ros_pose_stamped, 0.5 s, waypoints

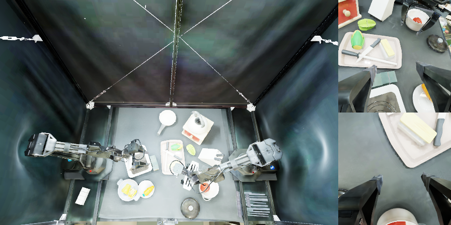R -71 -79 90, 21 29 -93, 92 -38 8, 59. L 0 138 182, -1 -88 -47, -97 -10 22, 59. Camera -248 43 1250, 45 -2 -89, 0 -100 3
right_pose: {position: {x: -0.0711, y: -0.0792, z: 0.0902}, orientation: {x: -0.814, y: -0.551, z: -0.170, w: 0.064}}
right_gripper: {position: 0.0586}
left_pose: {position: {x: -0.0003, y: 0.1381, z: 0.1822}, orientation: {x: 0.675, y: -0.529, z: 0.312, w: 0.410}}
left_gripper: {position: 0.0586}

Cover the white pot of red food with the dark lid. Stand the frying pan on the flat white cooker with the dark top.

right_pose: {position: {x: -0.1741, y: -0.0967, z: 0.0957}, orientation: {x: -0.657, y: -0.749, z: -0.076, w: 0.038}}
left_pose: {position: {x: 0.0994, y: 0.1076, z: 0.1493}, orientation: {x: 0.828, y: -0.425, z: 0.313, w: 0.188}}
